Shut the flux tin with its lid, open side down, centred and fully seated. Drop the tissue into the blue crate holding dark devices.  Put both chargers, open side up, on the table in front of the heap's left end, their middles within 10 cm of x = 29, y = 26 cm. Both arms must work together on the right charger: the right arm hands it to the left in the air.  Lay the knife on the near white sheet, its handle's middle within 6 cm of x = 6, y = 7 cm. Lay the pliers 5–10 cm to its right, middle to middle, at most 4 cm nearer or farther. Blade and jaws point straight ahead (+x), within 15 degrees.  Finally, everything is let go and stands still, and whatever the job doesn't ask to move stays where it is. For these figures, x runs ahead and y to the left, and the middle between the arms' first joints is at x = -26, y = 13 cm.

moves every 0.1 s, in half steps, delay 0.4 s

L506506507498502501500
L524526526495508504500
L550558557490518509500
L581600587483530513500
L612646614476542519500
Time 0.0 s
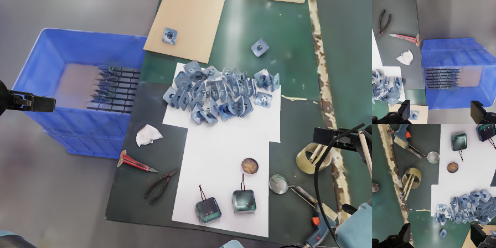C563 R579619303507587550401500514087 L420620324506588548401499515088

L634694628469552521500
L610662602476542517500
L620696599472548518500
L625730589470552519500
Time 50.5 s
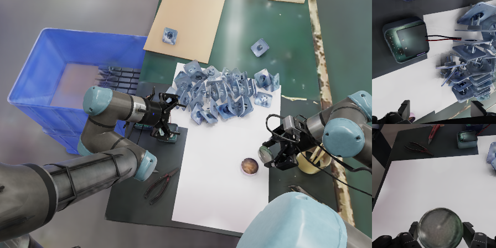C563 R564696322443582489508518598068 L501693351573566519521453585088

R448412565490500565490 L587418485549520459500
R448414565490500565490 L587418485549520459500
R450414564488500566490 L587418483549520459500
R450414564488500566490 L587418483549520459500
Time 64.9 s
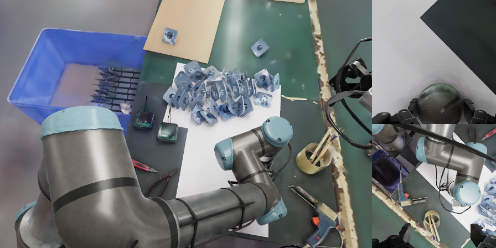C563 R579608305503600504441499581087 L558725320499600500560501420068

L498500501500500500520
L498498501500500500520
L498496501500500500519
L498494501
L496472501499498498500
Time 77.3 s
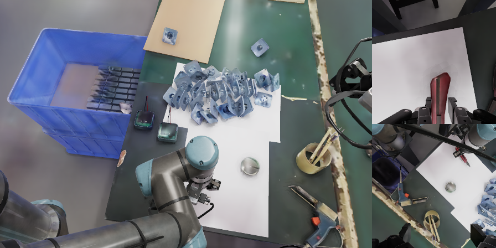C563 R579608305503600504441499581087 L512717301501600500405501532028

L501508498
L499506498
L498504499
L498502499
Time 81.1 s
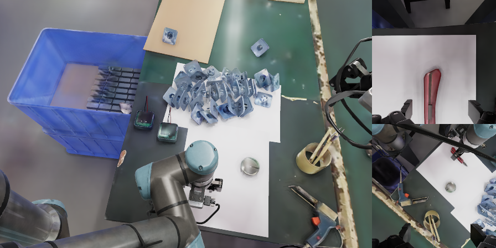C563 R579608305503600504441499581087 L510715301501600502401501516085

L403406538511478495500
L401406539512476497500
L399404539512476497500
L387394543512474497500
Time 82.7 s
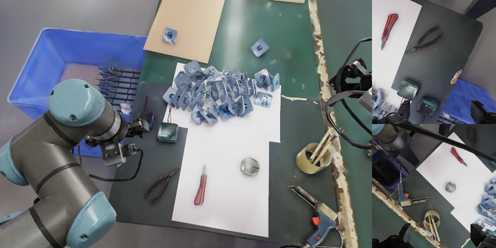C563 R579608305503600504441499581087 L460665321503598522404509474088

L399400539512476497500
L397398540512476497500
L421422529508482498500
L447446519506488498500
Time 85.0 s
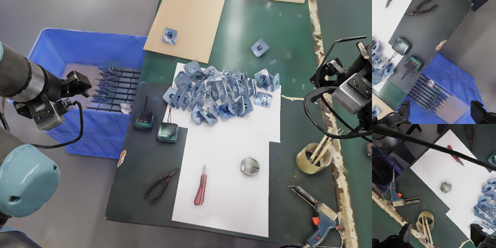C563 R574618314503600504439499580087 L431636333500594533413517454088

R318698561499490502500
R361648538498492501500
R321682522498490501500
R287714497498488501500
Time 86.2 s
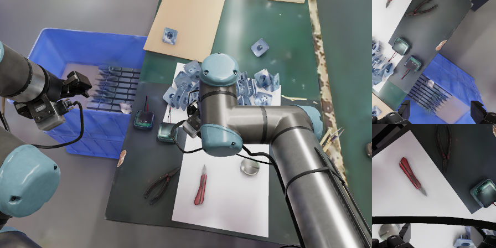C563 R518680332500600502430499572087 L431637333500594533413517454088

R369640369498492499500
R389624376498492499500
R419594398498494499500
R449562431
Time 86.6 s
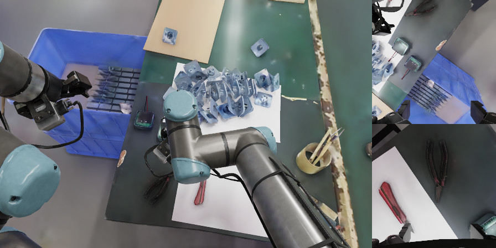C563 R497702321500600501427499569087 L431637333500594533413517454088

R471536458
R486520479
R493510490
R496506495
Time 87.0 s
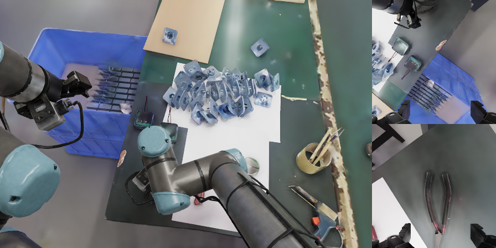C563 R483717307500600500425500566087 L431637333500594533413517454088

hold
hold
hold
hold
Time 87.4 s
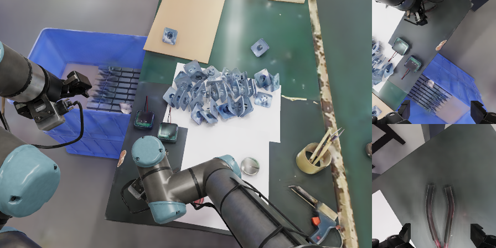C563 R480720303501600500425501566087 L431637333500594533413517454088

hold
R501502502500500500478
R501504502500500500478
R501508502500500500478
R501510502
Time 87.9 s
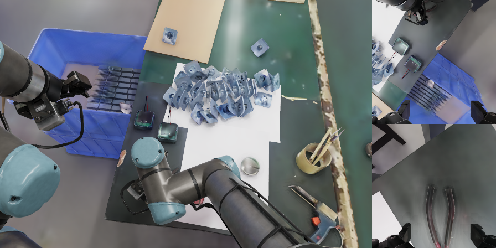C563 R480720303501600500425501566087 L431637333500594533413517454088

R501510502501498502490
R500510500
R498508501
R498508501
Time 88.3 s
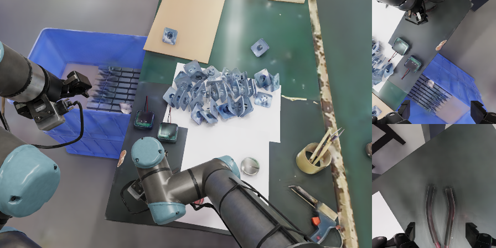C563 R480721303501600500425501566070 L431637333500594533413517454088

R498508501
R498508501
R498508501
R498508501
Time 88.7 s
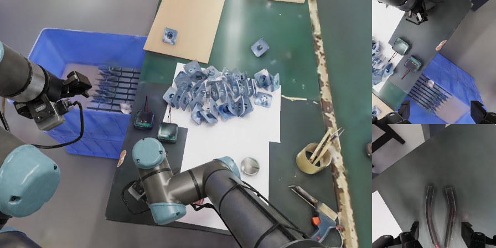C563 R480722303500600500424500565065 L431637333500594533413517454088

R498508499
R498508499
R498508499
R498508499
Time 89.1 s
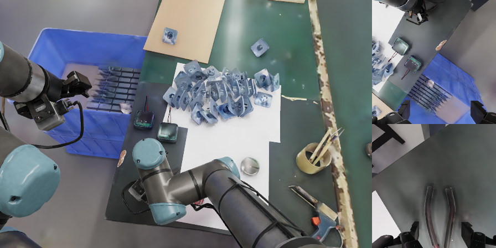C563 R480723303500600500424500565065 L431637333500594533413517454088

R498506499
R498504501
hold
hold
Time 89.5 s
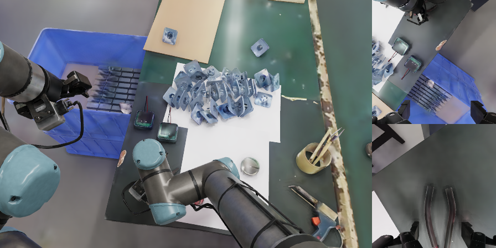C563 R480724303500600500424500565065 L431637333500594533413517454088

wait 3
R500500500500500500460
R500500500500500500460
R500500500500500500460
hold
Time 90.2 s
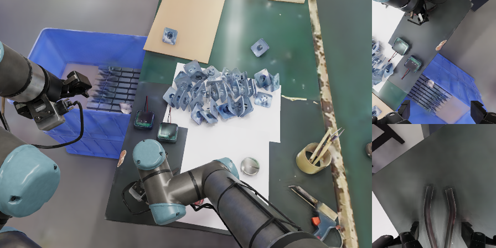C563 R479724303500600500424500565065 L431637333500594533413517454088

R500498500500500500471
R500498500500500500482
R504476499500498500482
R508454498500496500482
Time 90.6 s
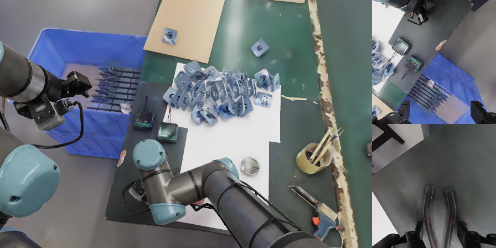C563 R479724303500600500424500565048 L431637333500594533413517454088

R530426496500484500490
R552408493502472499490
R576394489502460499490
R592386486500452500490
R593392484499452498490
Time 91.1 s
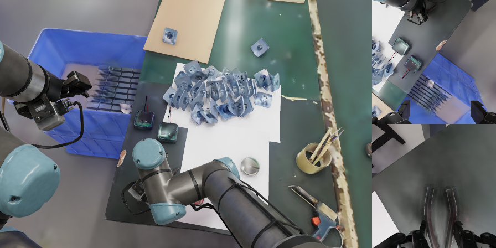C563 R480722303500600500424500565043 L431637333500594533413517454088

R591398484499454498490
R567426487499466498490
R545452489500478500490
R525474493500488500490
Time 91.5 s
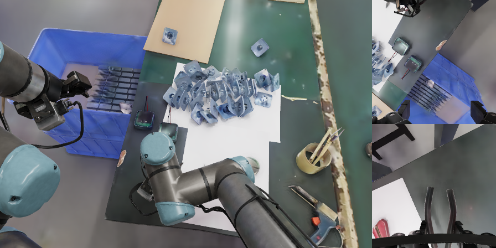C563 R486712302500600500417500555043 L431637333500594533413517454088

R513488496
R508496498
R504498499
hold
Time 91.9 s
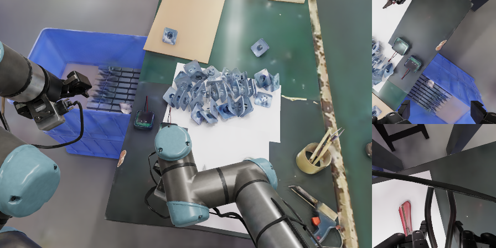C563 R496700301500600500408500539043 L431637333500594533413517454088

hold
R508506500500498500490
R532522503500494500490
R566542504500486500490
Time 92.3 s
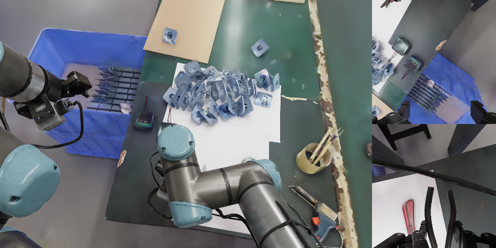C563 R497699300500600500407500537043 L431637333500594533413517454088

R601564504500476500490
R632584497500470500490
R651594488500464500490
R657598476500462500490
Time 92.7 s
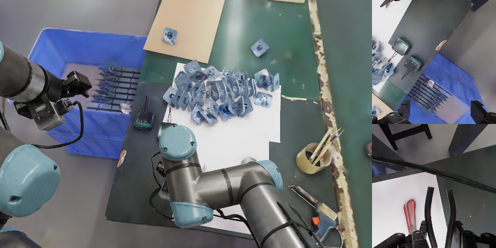C563 R499700300500600500407500536043 L431637333500594533413517454088

R648594466500462500490
R628582461500466500490
R596562466500474500490
R562540476500482500490
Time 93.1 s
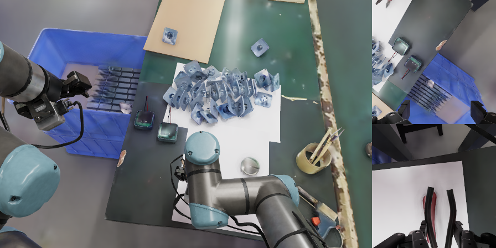C563 R513709300500600500403500525043 L431637333500594533413517454088

R535524486500490500490
R517512493
R508506498
R504504499
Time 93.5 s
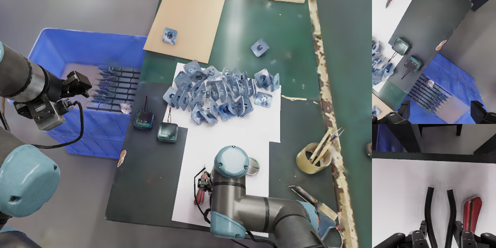C563 R529719296500600500401500511043 L431637333500594533413517454088

hold
hold
R500504500
R500504500
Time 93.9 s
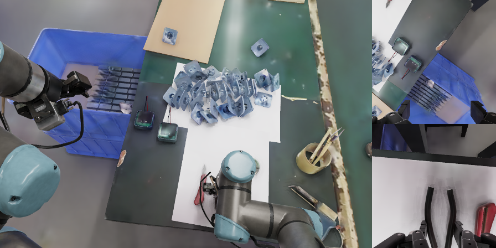C563 R532721295500600500400500508043 L431637333500594533413517454088

R500506500
R500506500
R500508500
R500506500
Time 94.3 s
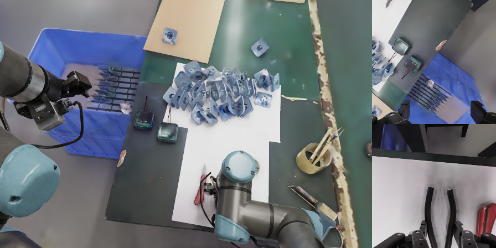C563 R532721295500600500400500508043 L431637333500594533413517454088

R500506500
R500506500
R500506500
R500506500
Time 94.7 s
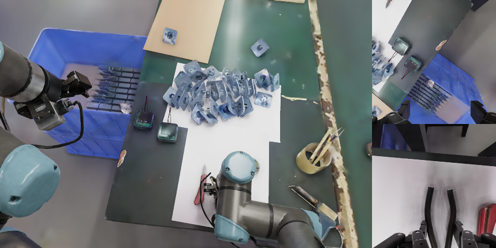C563 R532722295500600500400500508043 L431637333500594533413517454088

R500506500
R500508500
R500506500
R500504500
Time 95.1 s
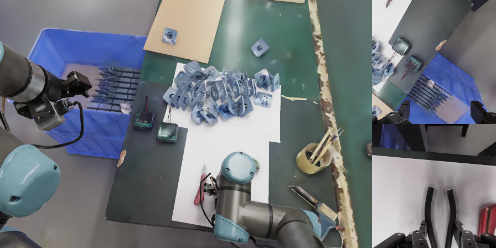C563 R532723295500600500400500508043 L431637333500594533413517454088

hold
hold
hold
R500500500500500500532
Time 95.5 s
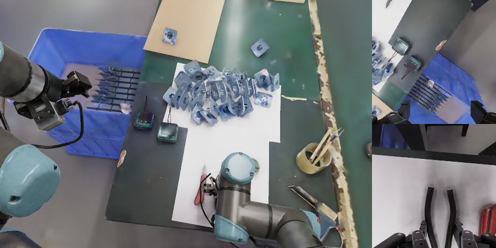C563 R532724295500600500400500508043 L431637333500594533413517454088

R500500500500500500532
R500498500500500500532
R500496500500500500532
R500476500500500500526
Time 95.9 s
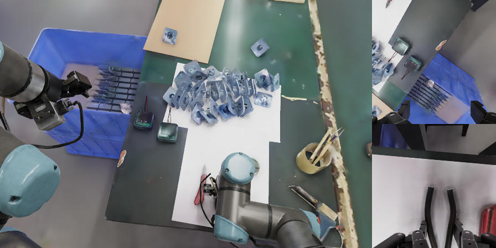C563 R532724295500600500400500508043 L431637333500594533413517454088

R500456500500500500511
R506426500
R513402501
R522382498
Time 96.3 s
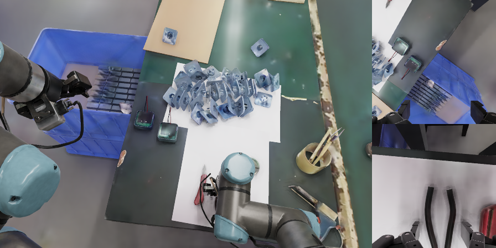C563 R532724294500600500400500508069 L431637333500594533413517454088

R530370497
R532372497
R534380494
R524412495
